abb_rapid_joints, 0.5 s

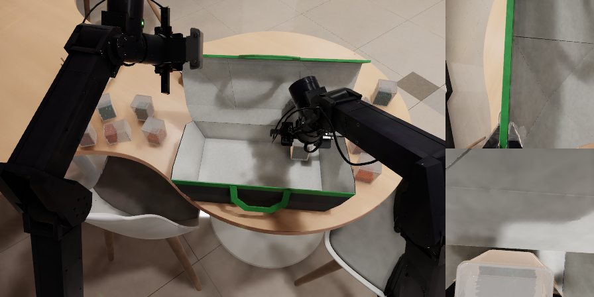R joints 19 117 95 -45 9 21, 469 -175 60, 37 -4 -93, -8 -100 1, 49. L joints -15 126 138 -50 25 84, 564 103 269, 58 -56 -59, -68 6 -73, 5. Camera 0 -1 704, 57 4 -82, 2 -100 -4
T_ROB_R: MoveAbsJ [18.7,117.5,95.3,-44.7,8.6,20.8], vmax, fine, tool0;
T_ROB_R: g_MoveTo 49.4;
T_ROB_L: MoveAbsJ [-14.6,125.7,138.1,-49.6,25.1,84.0], vmax, fine, tool0;
T_ROB_L: g_MoveTo 4.9;

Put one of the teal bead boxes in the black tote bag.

T_ROB_R: MoveAbsJ [18.2,117.6,94.7,-44.4,8.1,20.2], vmax, fine, tool0;
T_ROB_R: g_MoveTo 64.4;
T_ROB_L: MoveAbsJ [-14.7,125.0,136.4,-48.6,24.4,83.8], vmax, fine, tool0;
T_ROB_L: g_MoveTo 0.0;
